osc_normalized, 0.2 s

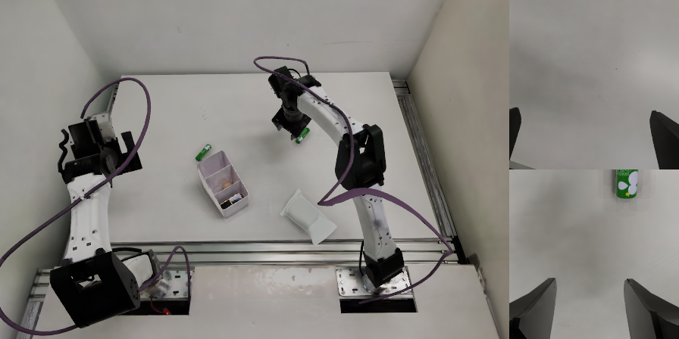R 456 -85 102, 36 -14 -92, -62 -77 -13, 49. L 280 402 188, 65 23 -73, 30 -95 -3, 90. Camera -175 21 939, 50 0 -86, -1 -100 -1

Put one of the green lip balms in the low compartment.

[0.044, -0.077, -0.063, -0.063, 0.003, 0.004, -0.07, 0.000, 0.000, 0.000, 0.000, 0.000, 0.000, -0.99]
